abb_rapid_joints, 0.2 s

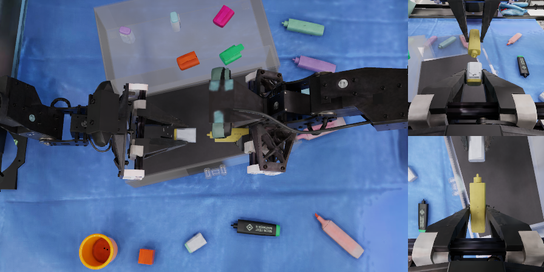R joints -1 5 25 1 36 -1, -6 -36 133, 0 44 -90, 100 1 0, 22. L joints -2 3 63 -2 -51 1, -6 63 127, 0 -96 -27, -100 0 -1, 22. Camera -166 1 782, 23 3 -97, 1 -100 -3
T_ROB_R: MoveAbsJ [-1.0,4.9,24.8,0.9,35.8,-0.7], vmax, fine, tool0;
T_ROB_R: g_MoveTo 22.3;
T_ROB_L: MoveAbsJ [-1.9,3.2,62.6,-2.2,-51.3,0.7], vmax, fine, tool0;
T_ROB_L: g_MoveTo 21.6;

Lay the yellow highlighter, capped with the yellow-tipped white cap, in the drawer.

T_ROB_R: MoveAbsJ [-1.0,5.6,24.0,0.9,35.9,-0.6], vmax, fine, tool0;
T_ROB_R: g_MoveTo 0.0;
T_ROB_L: MoveAbsJ [-2.2,3.7,61.7,-2.6,-50.8,0.8], vmax, fine, tool0;
T_ROB_L: g_MoveTo 0.0;
